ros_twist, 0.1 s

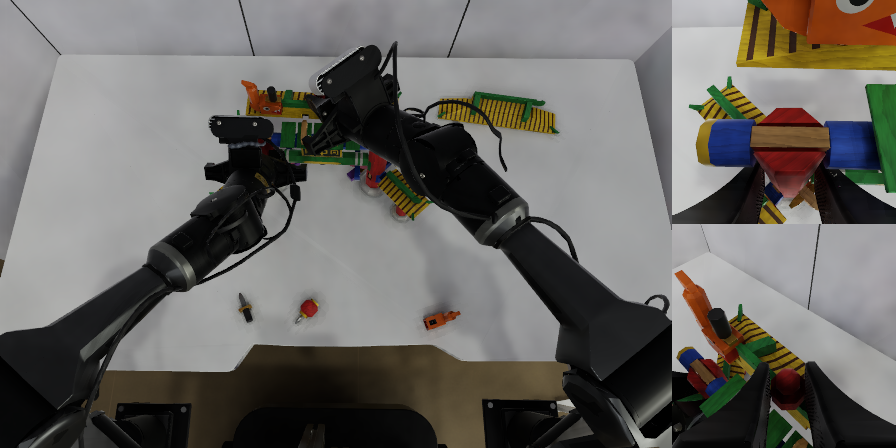R 457 21 241, 65 57 -49, 66 -75 -1, 20. L 425 113 131, 71 -2 -70, -2 -100 1, 30. Camera 121 4 750, 29 0 -96, 0 -100 0

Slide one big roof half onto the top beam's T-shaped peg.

right_twist: {linear: {x: -0.008, y: 0.001, z: 0.006}, angular: {x: -0.01, y: 0.06, z: 0.06}}
right_gripper: {position: 0.000}
left_twist: {linear: {x: 0.000, y: 0.000, z: 0.000}, angular: {x: 0.00, y: 0.00, z: 0.00}}
left_gripper: {position: 0.000}
